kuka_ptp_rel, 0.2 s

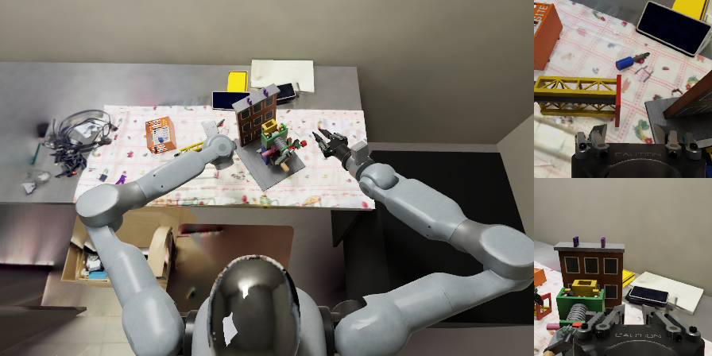R joints 62 24 -111 108 95 5 4, 622 -201 256, 81 46 -36, 50 -86 2, 24. L joints -26 -56 66 -86 -145 6 -69, 647 141 102, 49 8 -87, 35 -93 11, 66. Camera -1 -19 1221, 43 -1 -90, -2 -100 0

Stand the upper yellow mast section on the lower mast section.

R: GRIP(25.2)
L: PTP_REL {A1 0.06, A2 0.31, A3 0.75, A4 0.31, A5 0.76, A6 0.39, A7 0.86}
L: GRIP(65.9)
